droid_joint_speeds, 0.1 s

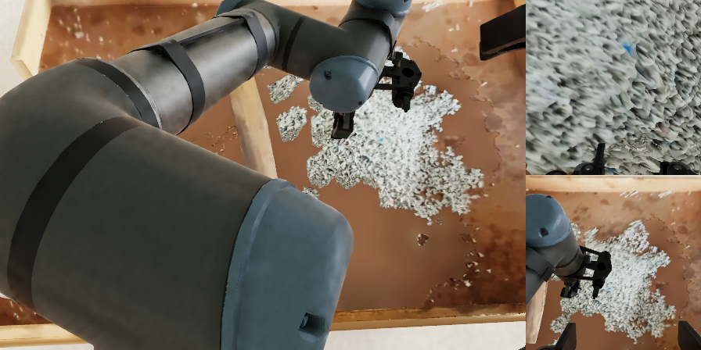R joints -71 -54 -112 -77 81 15, 380 -307 433, 49 0 -87, 1 -100 1, 88. L joints -119 -122 -86 -62 90 72, 519 -193 89, 0 1 -100, -98 21 0, 43. Camera 67 6 767, 46 -6 -89, -7 -100 3

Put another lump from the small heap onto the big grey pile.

[0.00, 0.00, 0.00, 0.00, 0.00, 0.00, 0.00, 0.00, 0.06, 0.06, -0.11, 0.00, 0.00, 0.31]
